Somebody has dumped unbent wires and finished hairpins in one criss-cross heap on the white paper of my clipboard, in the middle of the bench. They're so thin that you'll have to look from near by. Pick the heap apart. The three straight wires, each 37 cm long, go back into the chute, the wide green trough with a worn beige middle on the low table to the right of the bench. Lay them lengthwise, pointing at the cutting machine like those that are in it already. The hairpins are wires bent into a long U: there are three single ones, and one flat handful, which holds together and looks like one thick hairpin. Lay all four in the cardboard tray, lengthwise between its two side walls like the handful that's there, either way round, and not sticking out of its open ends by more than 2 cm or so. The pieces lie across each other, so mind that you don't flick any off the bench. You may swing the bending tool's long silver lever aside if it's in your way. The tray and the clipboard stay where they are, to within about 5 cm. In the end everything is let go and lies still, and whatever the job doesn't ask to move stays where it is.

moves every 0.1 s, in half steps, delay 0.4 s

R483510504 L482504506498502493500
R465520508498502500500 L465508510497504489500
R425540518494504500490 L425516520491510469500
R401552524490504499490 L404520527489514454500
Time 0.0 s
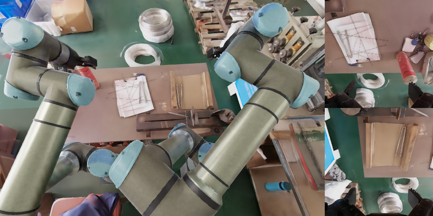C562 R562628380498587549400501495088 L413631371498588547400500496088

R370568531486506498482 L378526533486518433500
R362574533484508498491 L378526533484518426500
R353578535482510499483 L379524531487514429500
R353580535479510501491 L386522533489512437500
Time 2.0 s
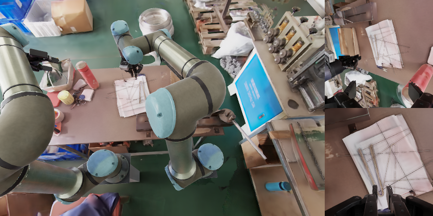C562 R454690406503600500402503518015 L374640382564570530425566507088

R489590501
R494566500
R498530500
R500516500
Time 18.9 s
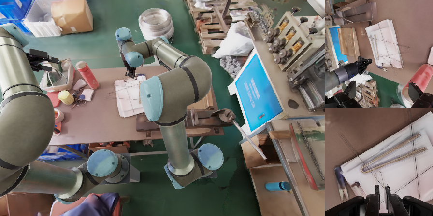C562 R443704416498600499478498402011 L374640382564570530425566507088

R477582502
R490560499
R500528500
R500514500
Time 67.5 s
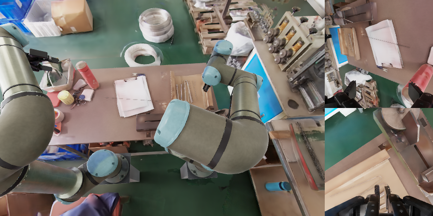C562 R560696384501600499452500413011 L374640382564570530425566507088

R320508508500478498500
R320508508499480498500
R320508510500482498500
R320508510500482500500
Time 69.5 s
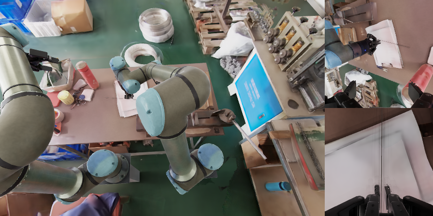C562 R446723389504600500489500401011 L374640382564570530425566507088

R502538499
R502532500
R500522500
R500514500
R500508500
R500506498
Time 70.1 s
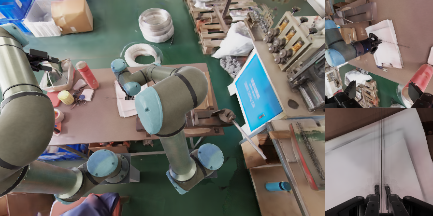C562 R447728389504600500489500401011 L374640382564570530425566507088

R500504498498500500489
R500502500498500500489
R500502500498500500490
hold
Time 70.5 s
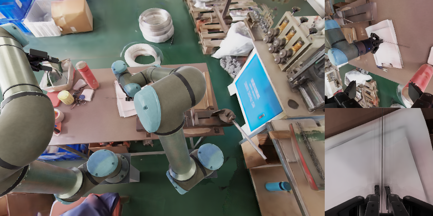C562 R447730389504600500489500401011 L374640382564570530425566507088

hold
hold
R500488500
R500474500
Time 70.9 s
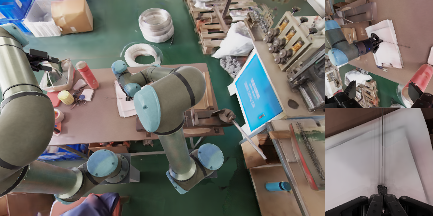C562 R447730388505600499489499401001 L374640382564570530425566507088

R506444501
R511426505
R529420507
R543428511
R543448509
R533466506
R516484502
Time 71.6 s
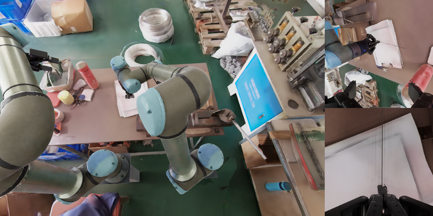C562 R449719389505600499489499401001 L374640382564570530425566507088

R508492502
hold
hold
hold
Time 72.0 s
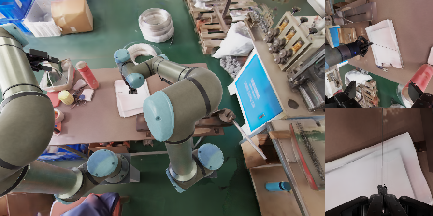C562 R455712390504600499489499401001 L374640382564570530425566507088

R518490501
R535484499
R573468496501504502499
R597458494501506502499
R628446491501510504499
R640444492500512506499
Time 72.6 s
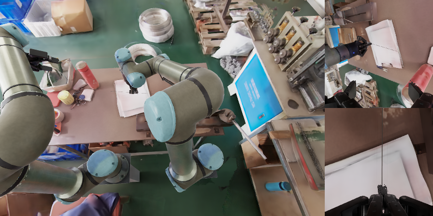C562 R458711390504600499489499401001 L374640382564570530425566507088

R653448492502512507499
R653452492502512507499
R655462490501516504499
R657468491499522504499
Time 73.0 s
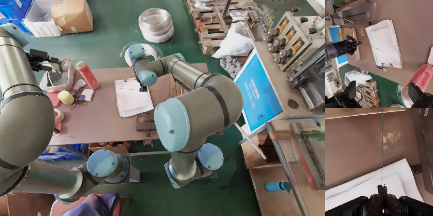C562 R475704389503600499485500401001 L374640382564570530425566507088

R657478491500532502499
R659484491501540502499
R659492491501550502499
R662496490501554502499
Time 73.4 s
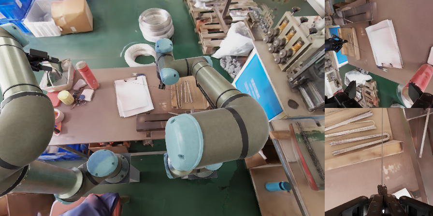C562 R503696388499600500476500403001 L374640382564570530425566507088

R660500489501558502499
R660500489501560502499
R659500491501562502499
R659500491502562500499
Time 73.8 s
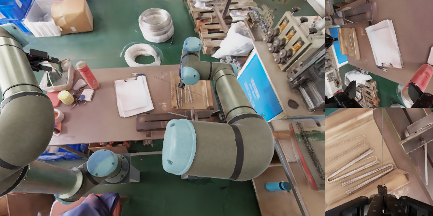C562 R535693386498600501448500415001 L374640382564570530425566507088

R661502485502562500499
R659504483502560500499
R661508477501556502499
R659508475504552501499
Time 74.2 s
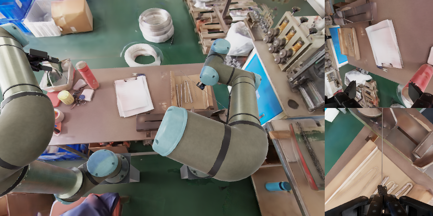C562 R561693384497600503423500436001 L374640382564570530425566507088

R659512466504546501499
R656512463502540500499
R654516457500526500499
R653518452500514500499
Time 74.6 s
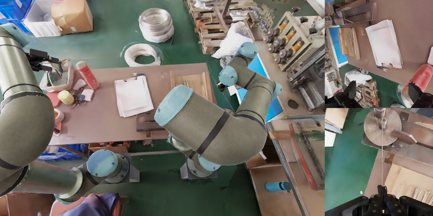C562 R593694380498600505404500472001 L374640382564570530425566507088

R651522444
R649522441
R646526436
R643528431
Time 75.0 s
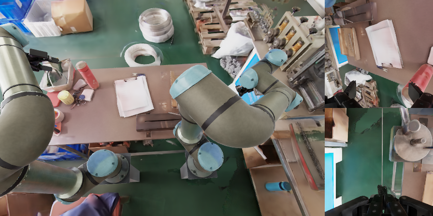C562 R621697373499600506400500491001 L374640382564570530425566507088

R641532425
R638532422
R636534419
R634534419
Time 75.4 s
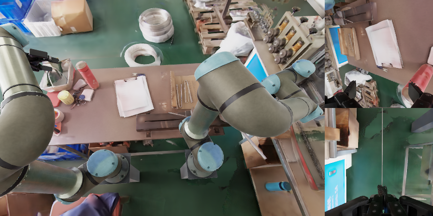C562 R644701363499600507400500491001 L374640382564570530425566507088

R635534417
R635536417
R635536417
R633536416
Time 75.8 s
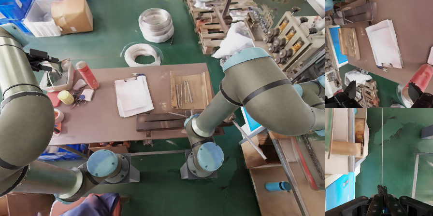C562 R669707349499600507400500491001 L374640382564570530425566507088

R633536416
R633536416
R633538416
R633536416
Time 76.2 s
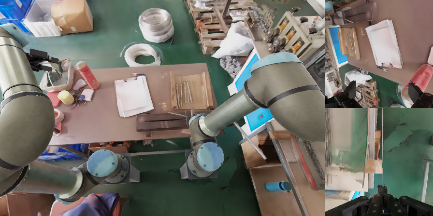C562 R693713334499600507400500491001 L374640382564570530425566507088

R618534425
R606530434
R572522454
R552516468
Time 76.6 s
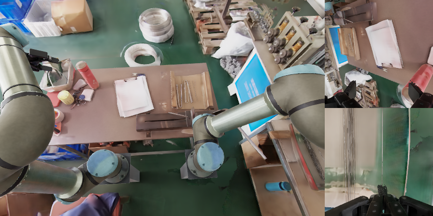C562 R720720316499600507400500491001 L374640382564570530425566507088

R522508487
R510504494
hold
hold
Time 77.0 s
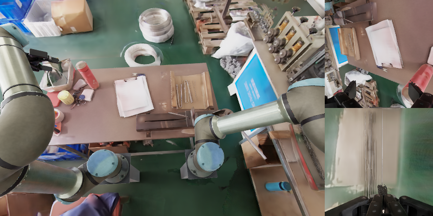C562 R735724307499600507400500491001 L374640382564570530425566507088

R500518500
R500534500
R500570500
R500594500
R500616502
R500620502
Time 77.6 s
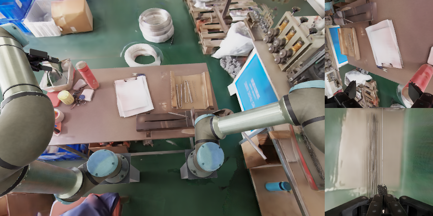C562 R736725306499600507400500491001 L374640382564570530425566507088

R498602501
R498582500
R498552500
R498540500
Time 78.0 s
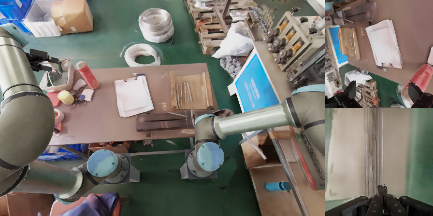C562 R736744306499600507400500491001 L374640382564570530425566507088

R500518500500500500514
R500510500500500500510
R500502500500500500509
hold
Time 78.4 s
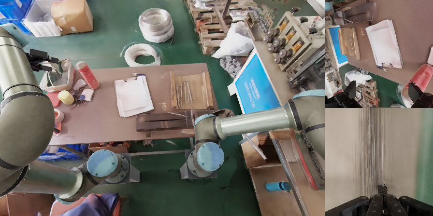C562 R736755306499600507400500491001 L374640382564570530425566507088

hold
hold
R500480500
R500458500
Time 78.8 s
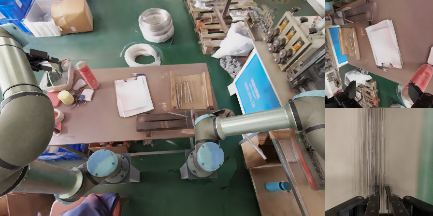C562 R736756306499600507400500491011 L374640382564570530425566507088

R500406500
R502372500
R502352500498500500512
R502356500494500499512
R502390499490500498529
R502422500486500497518
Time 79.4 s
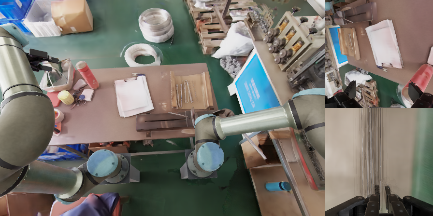C562 R736744306499600507400499491011 L374640382564570530425566507088

R502464500492500500516
R501480502
R502494500
hold
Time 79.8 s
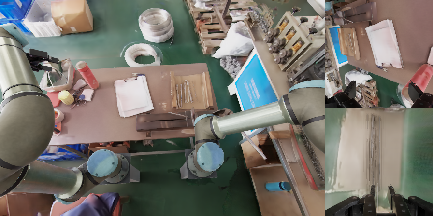C562 R736724306500600502400500491037 L374640382564570530425566507088

hold
hold
hold
hold
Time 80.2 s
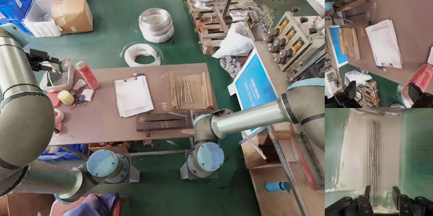C562 R736722306499600500400499491040 L374640382564570530425566507088

hold
hold
hold
hold
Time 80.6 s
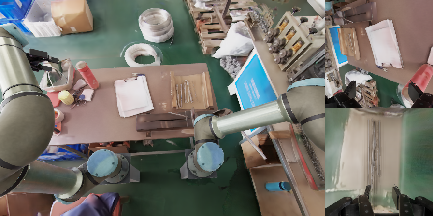C562 R736722306499600500400499491040 L374640382564570530425566507088

hold
hold
hold
hold
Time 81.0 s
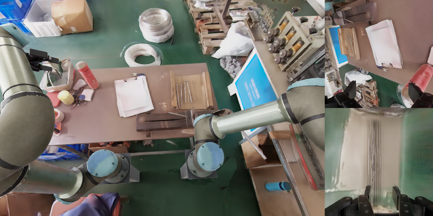C562 R736722306499600500400499491040 L374640382564570530425566507088

done
